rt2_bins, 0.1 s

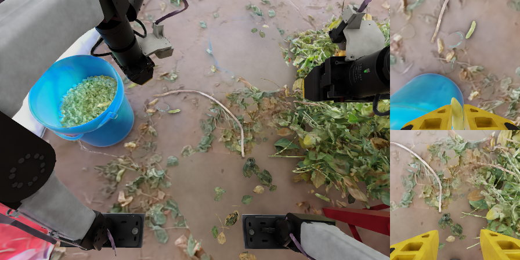R 280 -250 343, 36 2 -93, 3 -100 -1, 37. L 385 141 243, 11 -3 -99, -79 -61 -7, 10. Camera 79 -2 648, 35 0 -93, 1 -100 0

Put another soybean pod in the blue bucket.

0 128 128 128 128 128 128 153 127 139 130 128 129 130 232
